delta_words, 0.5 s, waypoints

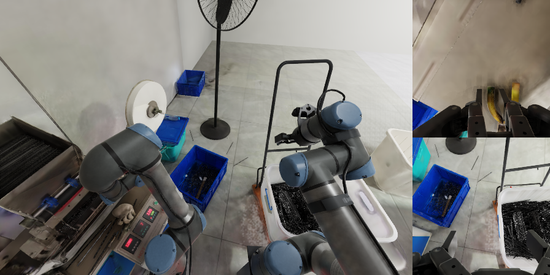R 346 534 479, 2 88 48, 100 1 -6, 88. L -446 1019 573, -4 99 13, -97 0 -25, 23. Camera 1648, 0 72 70, 100 1 0

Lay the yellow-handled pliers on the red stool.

R open 1 L down 4 tipaway 0 close 1
